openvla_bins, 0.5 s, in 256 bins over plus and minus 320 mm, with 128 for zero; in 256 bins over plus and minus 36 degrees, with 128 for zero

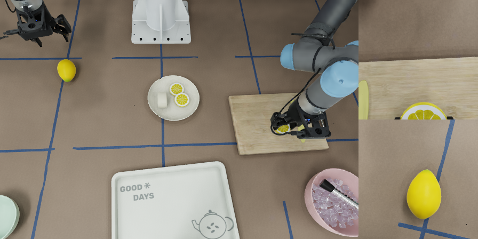R -449 -276 828, -8 35 93, -95 24 -17, 87. L 367 26 813, -4 41 91, -100 2 -6, 57. Camera 801, 5 -41 -91

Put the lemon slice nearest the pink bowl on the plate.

128 128 128 128 128 128 254 121 126 128 128 128 128 125
